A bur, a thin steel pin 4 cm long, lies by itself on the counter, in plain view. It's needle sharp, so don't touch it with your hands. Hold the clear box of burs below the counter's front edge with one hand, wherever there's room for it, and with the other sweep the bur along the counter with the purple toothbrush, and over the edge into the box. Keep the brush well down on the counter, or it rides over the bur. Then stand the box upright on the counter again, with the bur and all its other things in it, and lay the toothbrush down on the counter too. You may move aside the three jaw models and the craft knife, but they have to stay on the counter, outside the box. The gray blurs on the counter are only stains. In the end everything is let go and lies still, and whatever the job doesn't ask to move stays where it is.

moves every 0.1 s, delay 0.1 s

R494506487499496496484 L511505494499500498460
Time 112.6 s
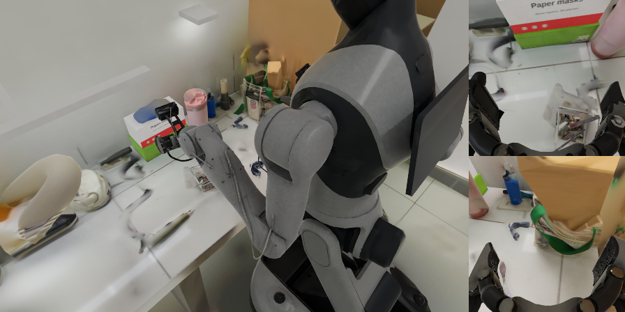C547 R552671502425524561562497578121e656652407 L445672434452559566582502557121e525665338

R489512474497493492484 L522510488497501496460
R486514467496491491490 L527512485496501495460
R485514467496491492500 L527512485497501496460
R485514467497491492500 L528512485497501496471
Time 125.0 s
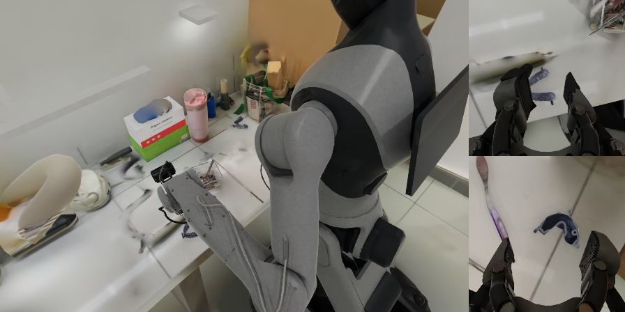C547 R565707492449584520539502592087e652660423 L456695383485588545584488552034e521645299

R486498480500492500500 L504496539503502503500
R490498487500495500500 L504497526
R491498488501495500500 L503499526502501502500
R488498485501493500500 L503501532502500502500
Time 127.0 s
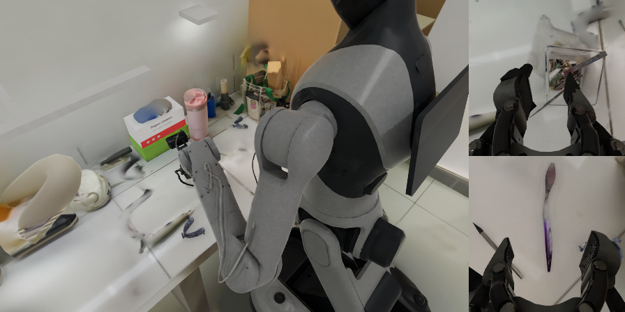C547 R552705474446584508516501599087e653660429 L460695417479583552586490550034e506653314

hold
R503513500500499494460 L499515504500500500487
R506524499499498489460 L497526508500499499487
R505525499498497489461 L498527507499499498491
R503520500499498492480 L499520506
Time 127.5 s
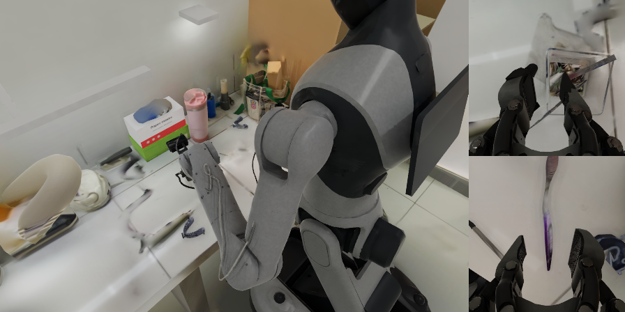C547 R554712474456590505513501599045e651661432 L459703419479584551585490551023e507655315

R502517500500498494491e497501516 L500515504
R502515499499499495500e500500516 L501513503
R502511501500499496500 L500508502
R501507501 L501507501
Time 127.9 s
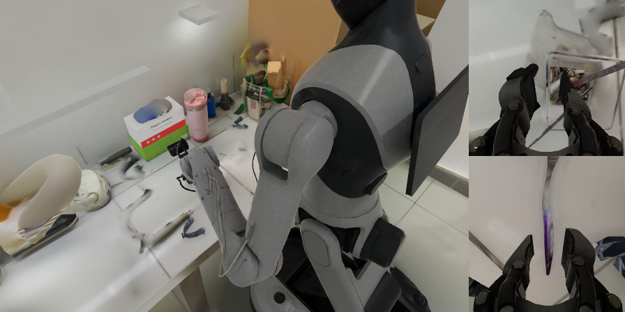C547 R555718474463593504512500599036e649662436 L459708420480584551585490551023e507656317

R500505500 L501506501
R500505500 L501507501
R500505500e504497509 L501508501
R500505500e505496511 L501508502
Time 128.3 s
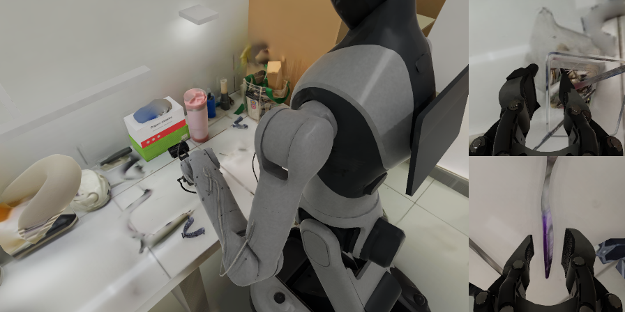C547 R555720474463593504512500599036e649662437 L459711420479584551585490551023e508656318

R501505501 L501507502
R500504500 L500503501
L500501501
hold
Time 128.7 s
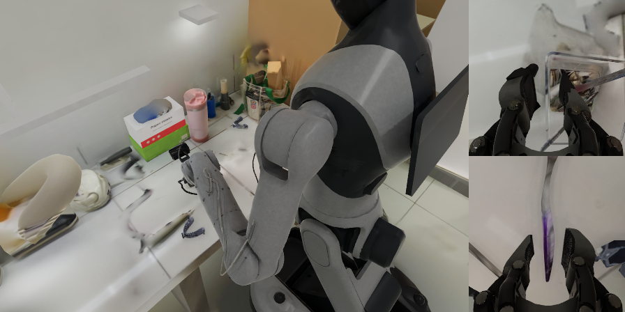C547 R555721473463593504511500599036e650661439 L460713421480584551585490551023e508656318

hold
hold
R500500501500500501464 L500500501500500501477
R500500501500500501464 L500500500500500501477
R501500500500500500477 L501499500500500500487
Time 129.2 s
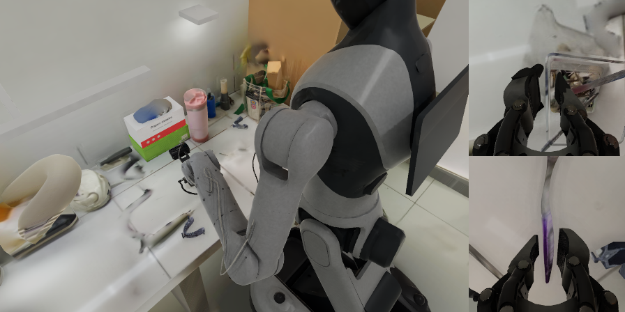C547 R555721474462592504511500599014e650661439 L460713421479584551585490551002e508656318

R501500500499500499486
R501500500499500500486
R500500501500500500486
R500494500 L503487496
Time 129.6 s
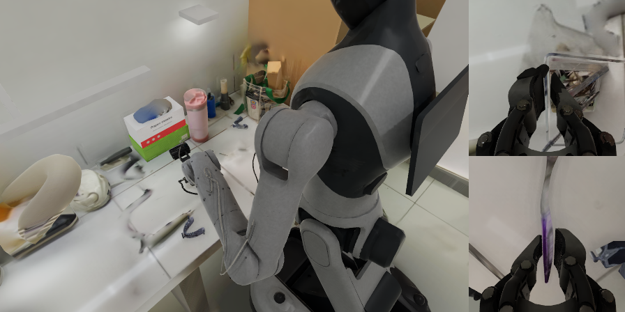C547 R555721474462593504512501599014e650661440 L460713421479584551585490551002e508656317

R500488500 L506475492500499500499
R498485500 L512481483500497500499
R497485501 L519493475500496500499
R497488501e503496513 L521501475500496500499
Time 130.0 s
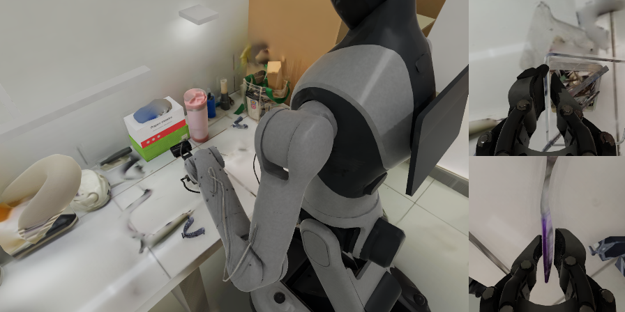C547 R555717473463593504511501599014e650661441 L465706415478584550583490554002e512653312

R492489499500501502490e501497514 L520501475500496500499
R488491497 L521500472500496500499
R487492496500501502490 L520501475500496500499
R484494495500502503490 L521501475499496500499
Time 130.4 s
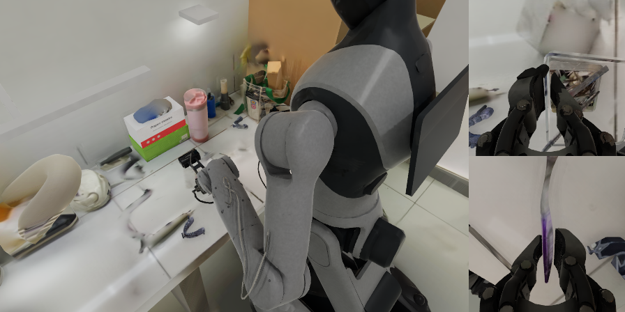C547 R552713473462592504513501599014e649661444 L472706405475583549580490559002e521648302

R482496494500502503490e492503507 L522500472500496500499
R482498493e493502510 L521500475500496499499
R483498495501500502490 L521501474499496499499e530479485
R482498494501501503490 L522500473500496500499
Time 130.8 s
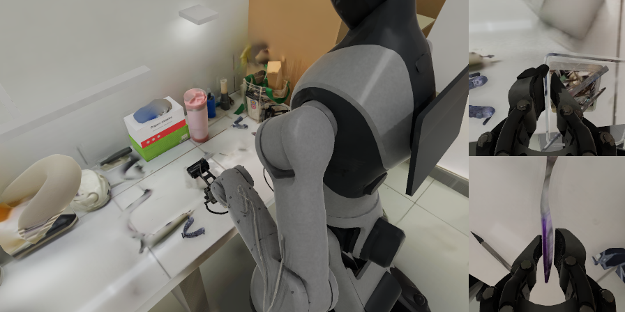C547 R546713471460591506515500599014e646663445 L480706395472583547577490563002e531639294

R483498493499501503490 L521501474500496499499
R483498493499502502490 L521501473499496499499
R481497494500502502490e488504506 L522500472499496500499
R482497493500501503490e490502508 L521501475499496500499
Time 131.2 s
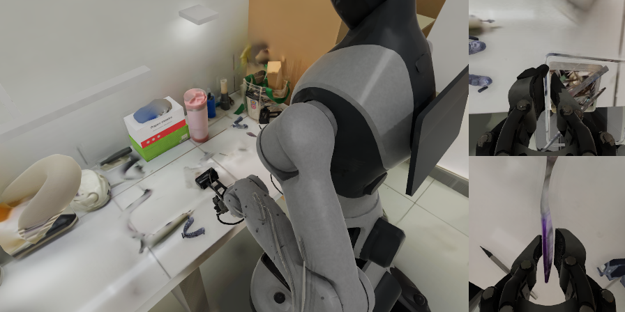C547 R539712468457590507519501598014e642665445 L488706384469583546573490567002e542628289

R483498495500501503490 L521501474499496499499
R483498494 L523500472500495499499
R482497493500501502490 L521501474500496499499
R482497494500502503490 L522502474499496499499
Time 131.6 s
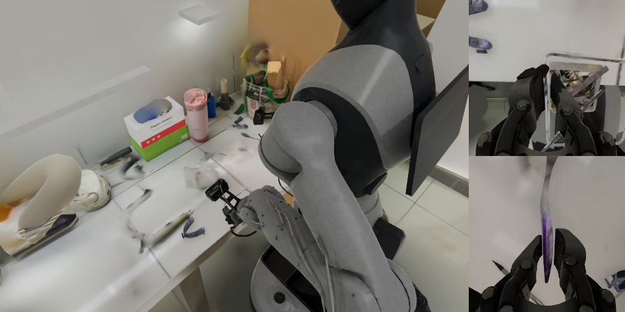C547 R533712467455589508520501598014e637666445 L496706374467583544569489572002e551615286

R481498493499502503490 L522501472499496500499
R483498493e489502504 L522501474499496499499
R481497493500501503490e488502505 L517516481499497499499e516489506
R479497494501502503490 L513529486e512508508
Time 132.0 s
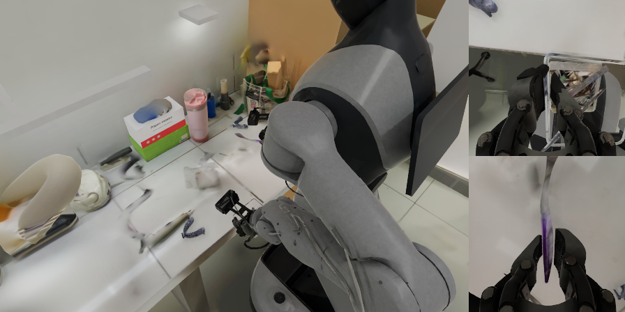C547 R526711464452587509523502597014e633668445 L503708365464583542565490575002e557606286

R484498494 L508525491
R483497493499501503490 L502525498
R483498494500501503490 L499530503
R483498494500501502490 L499531503
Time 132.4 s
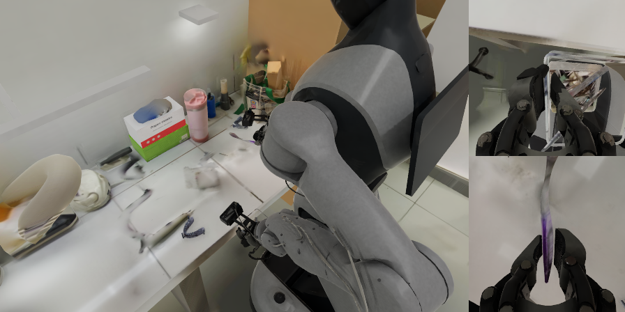C547 R520711463449586511525502597014e628669444 L505720363464584541564490576002e559611288

R482497493499502502490 L499524504
R482497494499502503490 L499519504
R483497494 L499516504
R490498496 L499510503
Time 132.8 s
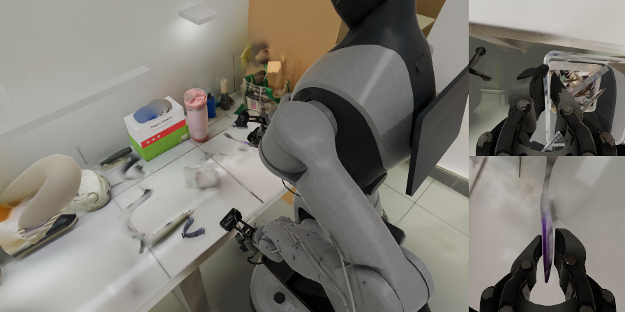C547 R514710460448584512527503596014e624670443 L504728364464584541564490576002e558619290

R491498497500501501490 L500506502
R492499497e495500504 L500505502
R491498496500501502490e494500504 L500505502
R491498497 L500505502
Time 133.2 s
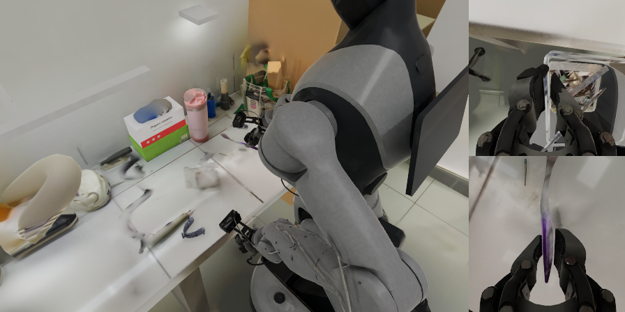C547 R510710459446583513528504596014e621670443 L503730364464584541564490576002e557621291

R492499497 L501505502
R491498497 L501505502
R493498498500501501490 L500504502
R496499499 L500502502
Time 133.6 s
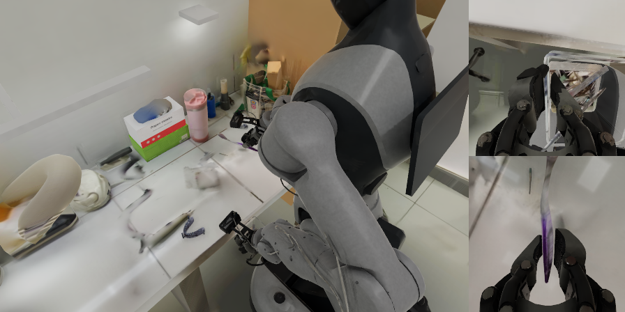C547 R508710459446583513529503596014e619670443 L503732364464584541564490576002e557622291

R498499499
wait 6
R501509497498500494490
R503518494496500488490
R503521493495499485490
